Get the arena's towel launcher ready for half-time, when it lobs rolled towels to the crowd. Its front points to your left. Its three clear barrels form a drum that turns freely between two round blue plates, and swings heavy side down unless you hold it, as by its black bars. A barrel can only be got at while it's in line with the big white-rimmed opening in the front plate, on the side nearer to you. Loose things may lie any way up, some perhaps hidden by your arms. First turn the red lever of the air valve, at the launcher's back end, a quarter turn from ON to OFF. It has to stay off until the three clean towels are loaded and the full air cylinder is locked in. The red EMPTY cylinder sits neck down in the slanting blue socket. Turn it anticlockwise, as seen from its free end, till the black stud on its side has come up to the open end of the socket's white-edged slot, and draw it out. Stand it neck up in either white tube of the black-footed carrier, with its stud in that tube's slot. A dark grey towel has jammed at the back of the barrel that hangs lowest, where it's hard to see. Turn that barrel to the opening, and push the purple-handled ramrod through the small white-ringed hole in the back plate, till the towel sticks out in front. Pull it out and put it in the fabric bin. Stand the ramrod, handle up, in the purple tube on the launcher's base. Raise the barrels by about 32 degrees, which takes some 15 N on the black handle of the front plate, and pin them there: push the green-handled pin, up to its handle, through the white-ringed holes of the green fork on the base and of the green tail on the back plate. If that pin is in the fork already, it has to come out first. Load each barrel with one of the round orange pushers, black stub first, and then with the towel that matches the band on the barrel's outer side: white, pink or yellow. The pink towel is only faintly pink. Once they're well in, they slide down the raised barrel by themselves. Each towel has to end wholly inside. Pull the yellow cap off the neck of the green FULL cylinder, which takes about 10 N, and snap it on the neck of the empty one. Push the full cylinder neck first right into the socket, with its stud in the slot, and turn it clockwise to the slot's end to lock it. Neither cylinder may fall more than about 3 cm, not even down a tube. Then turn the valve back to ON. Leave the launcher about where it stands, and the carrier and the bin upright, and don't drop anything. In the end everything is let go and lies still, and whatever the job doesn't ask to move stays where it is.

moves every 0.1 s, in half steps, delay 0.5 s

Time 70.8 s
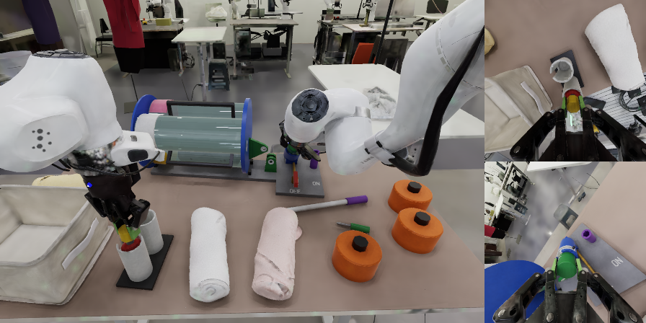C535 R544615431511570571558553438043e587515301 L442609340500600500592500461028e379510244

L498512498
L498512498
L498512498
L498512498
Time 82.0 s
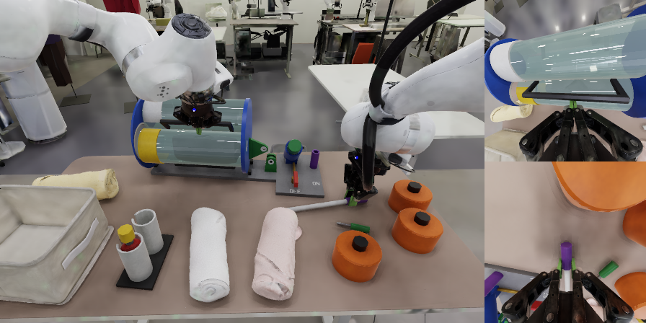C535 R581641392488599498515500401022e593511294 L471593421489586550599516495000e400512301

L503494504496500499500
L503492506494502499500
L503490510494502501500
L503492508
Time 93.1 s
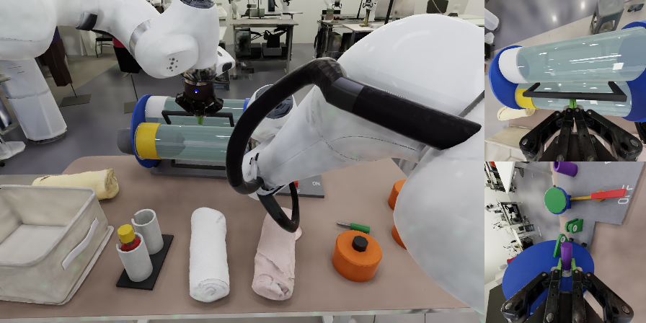C535 R511608421496571571490570429022e549522278 L472588425488590543599516494000e400515308

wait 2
L503490494
L503478490
L501452480498496500540
L498438473496494497540
L482442481493486493540
L469456492489478490540
L455468508487472488540
L454470510488470486540
L454476510488468486540
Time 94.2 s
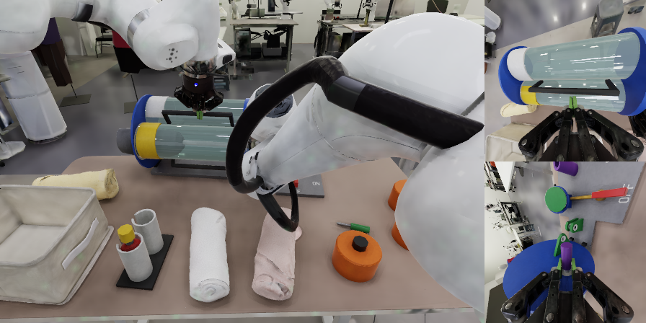C535 R511608421496571571490570429022e549522278 L472581423488589543599516496007e401514306

L454478510488468486537
L456486510490470487528
L454492510490470487519
L454500510488470486509
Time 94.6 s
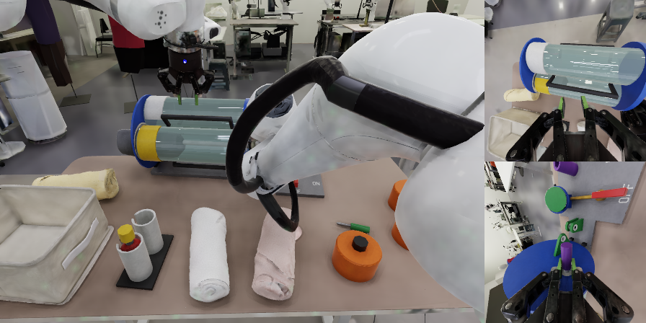C535 R511608421496571571490570429022e549522278 L465571422487593535599509513044e400513304

L454500510488470484500
L454502512488468484500
L454500510490468487500
L458500511490470487500
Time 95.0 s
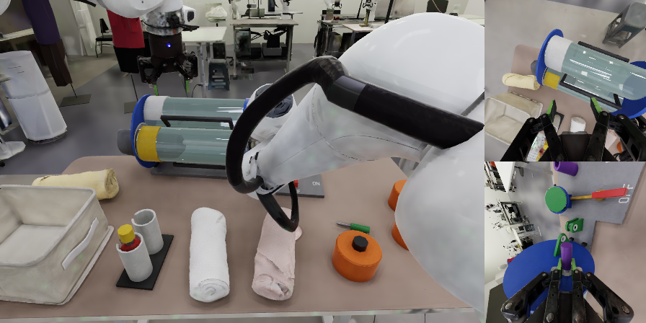C535 R511608421496571571490570429022e549522278 L454567425489596525593501536081e398514307

L456502510490470487500
L452502510488470484500
L456500512488470484500
L456506512488468486500
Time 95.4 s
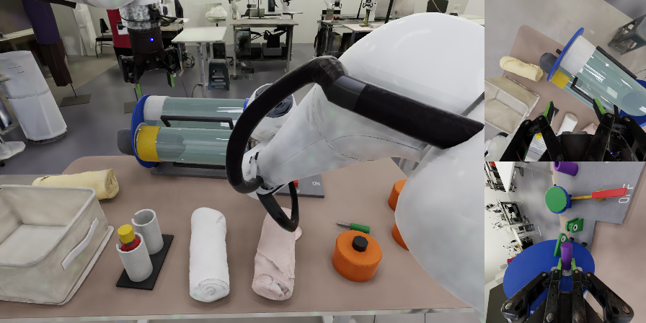C535 R511608421496571571490570429022e549522278 L443567427494599515581496558086e395515310

L456510512490468487500
L458530511490470487500
L458544511490472487500
L479538509495484491500
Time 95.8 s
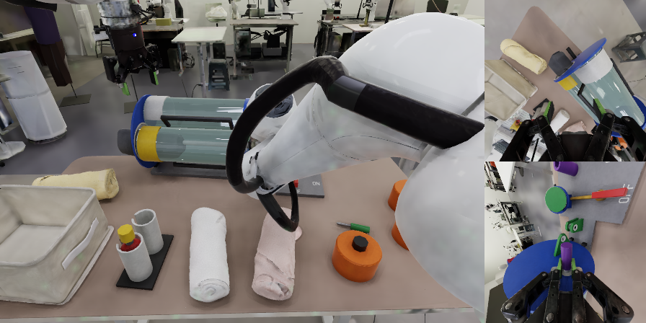C535 R511608421496571571490570429022e549522278 L432567430501600507564494576086e392517313

L481538509497484492500
L475542505495480491500
L467550506493480489500
L477542509495484491500
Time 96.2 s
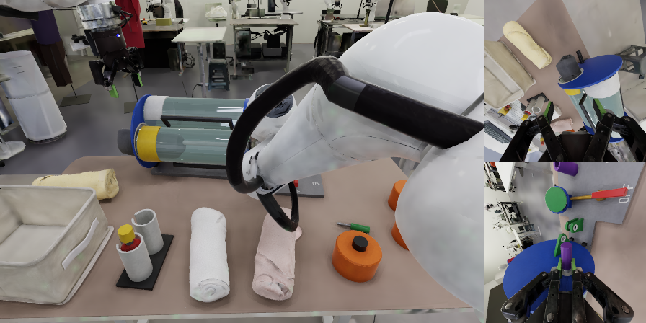C535 R511608421496571571490570429022e549522278 L422571432509600500544496590086e388519316

L489528507497486494500
L489524505497490494500
L487522504497492494500
L491518505499494496500
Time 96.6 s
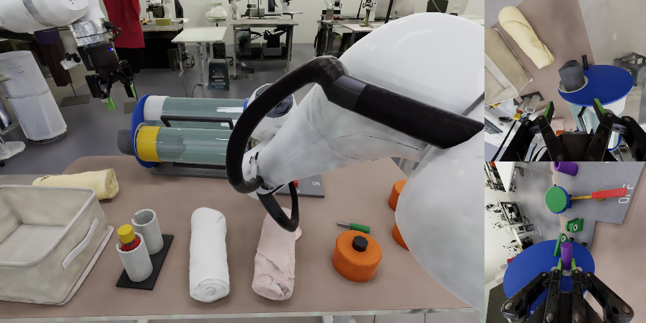C535 R511608421496571571490570429022e549522278 L416580433515599498530497595086e385520317

L496514503498494498500
L500508502
L498508502501496496500
L497510504499496496500
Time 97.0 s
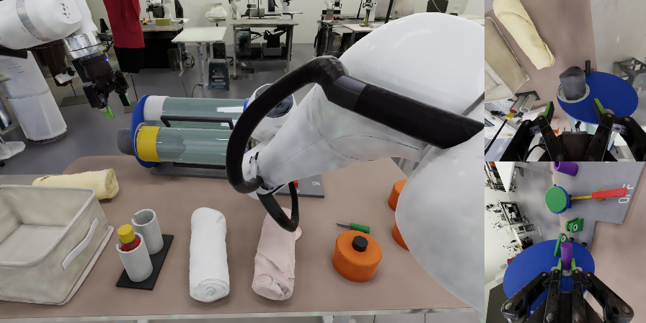C535 R511608421496571571490570429022e549522278 L412586435520598497521499598086e383520317

L494514501499496496500
L496510503498496498500
L500504502
hold
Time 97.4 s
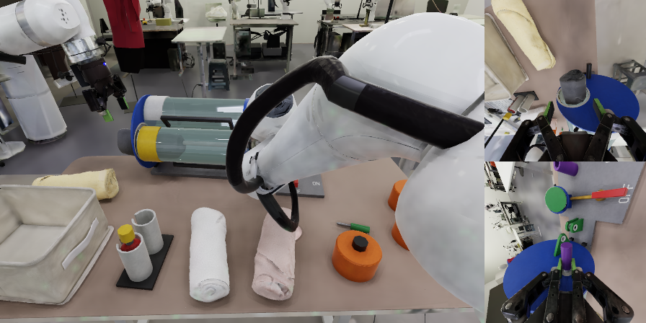C535 R511608421496571571490570429022e549522278 L410588435521598496517500599086e382521318

hold
hold
hold
L504508501
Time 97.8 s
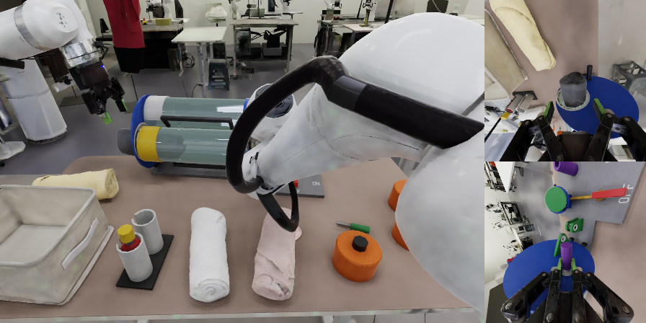C535 R511608421496571571490570429022e549522278 L409590435523597496514501599086e382521318

L504516501
L506532501502500498500
L508542501
L510550497500502498500
L510548497
L506526501
L504524501
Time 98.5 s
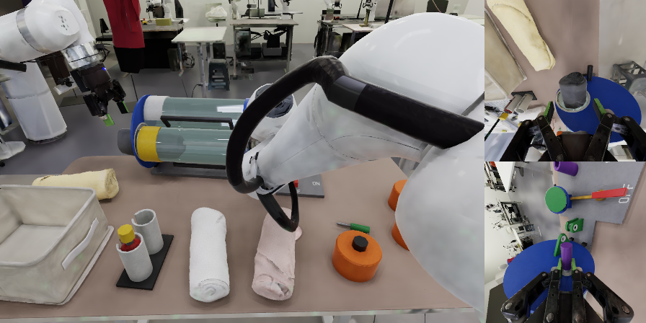C535 R511608421496571571490570429022e549522278 L410593435523597496514501599086e382521319

L506524499
L508530497
L506526499
L502516500
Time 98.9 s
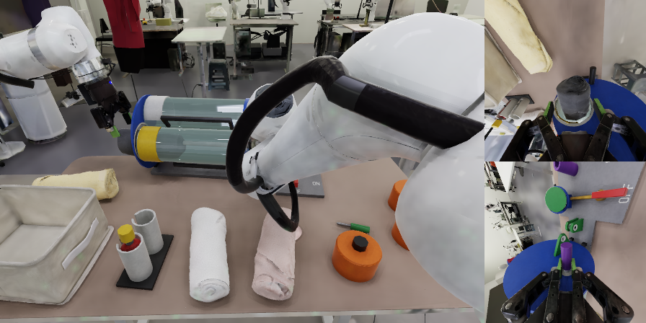C535 R511608421496571571490570429022e549522278 L412602435524597496514501599086e382522319

L502516500
L504516499
L502516498
L504516499
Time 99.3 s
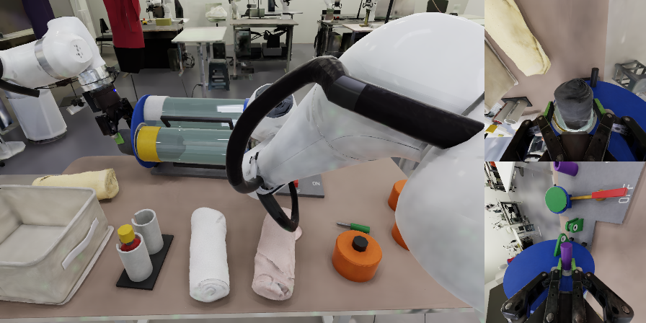C535 R511608421496571571490570429022e549522278 L413607435524597496514501599086e382522320

L506516499
L504510499500500498460
L502506498500500498460
L500502498500500500460
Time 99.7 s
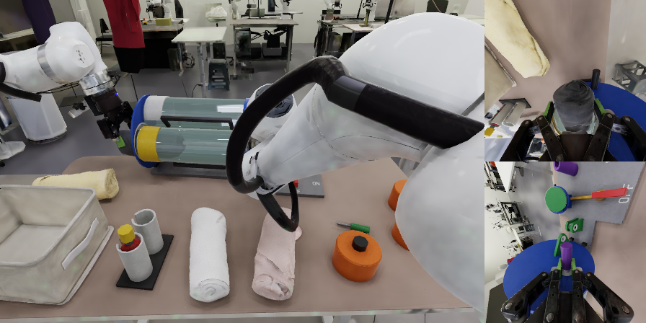C535 R511608421496571571490570429022e549522278 L413610435524597496514500599086e382522320

L501504494500502500460
L501506492498502502460
L501506492498502500460
L501506494498500500460
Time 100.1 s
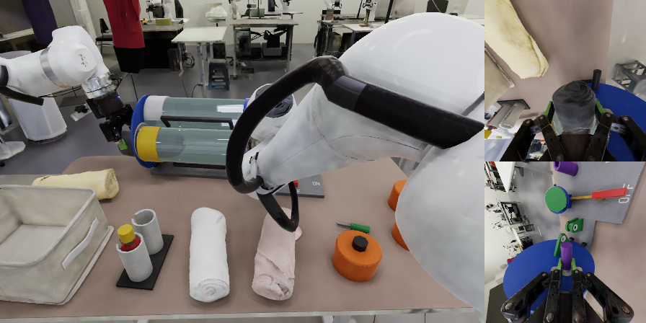C535 R511608421496571571490570429022e549522278 L414612435525597497514500599078e382523321

L501506494
L501504494
L501504494
L501504494
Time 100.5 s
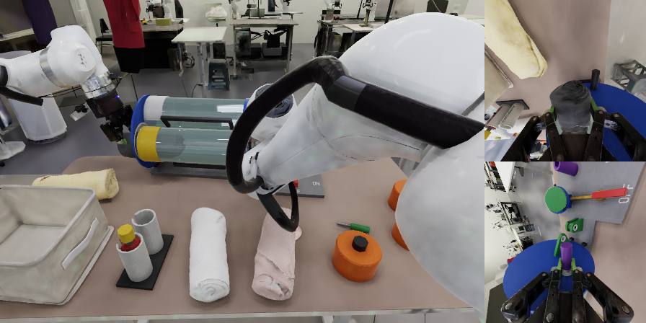C535 R511608421496571571490570429022e549521278 L414612436525597497514499599068e382523320

L501504494
L501504494
L501504494
L501504494
L501504494
L501504494
L501504494
L501504494
L501504494
L501504494
L501504494
L501504494
L501504494
R514500498 L495502495
R527500496 L489500494
R552500491 L474496499
R566500487 L460494501
R562500488 L459492503
R560500488502500500490 L459494507
R562498488 L457494508
R573500486 L446494511
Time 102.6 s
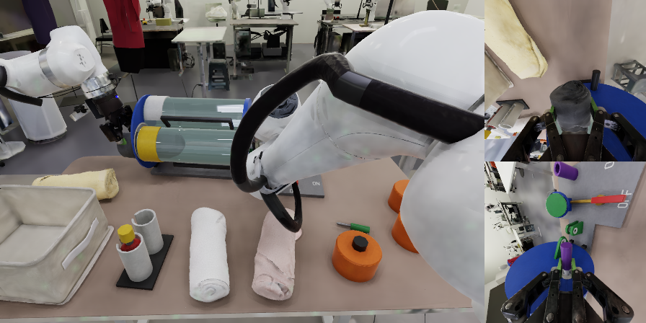C535 R515608421496571571490570429022e550521278 L413612435525597497514499599068e382523320

R544500490 L467494508
R542500489 L466492510
R554500489 L456494512
R575502486 L436494514
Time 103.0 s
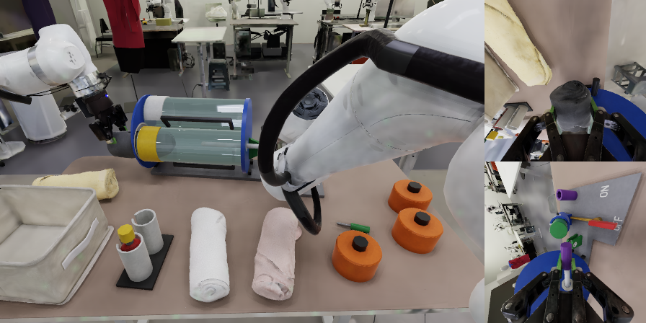C535 R528608419496570571490571430022e556517277 L405611436525597496514500599068e380523320

R546502490 L460496511
R540500489 L468494510
R552500487 L456494512
R575502486 L434494513
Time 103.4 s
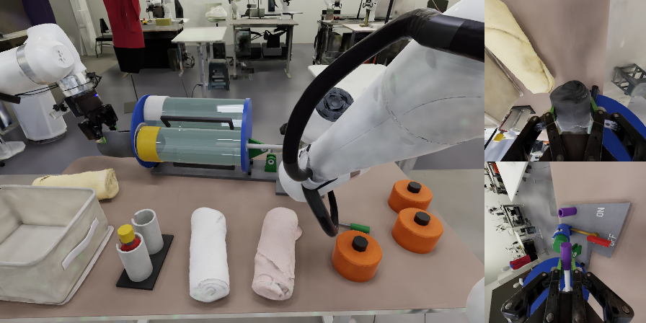C535 R539608418496570572489571430022e562514277 L396611437525597496514500599068e378524321

R543504492 L460494511
R535486493498496498490 L471488494
R541470493497494494490 L460484481502500502490
R541478493497496496490 L460486482
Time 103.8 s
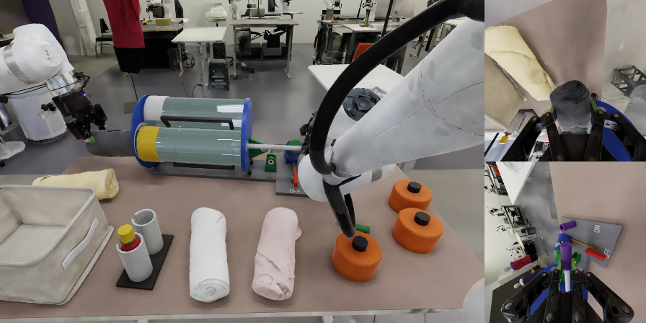C535 R551608416496570572490571430022e569511277 L387611438525597496514500599068e375525322

R521494495 L483490492
R502474498495494495490 L497486475
R508444503491492489490 L485476448502500502490
R507432505488492486490 L481468435
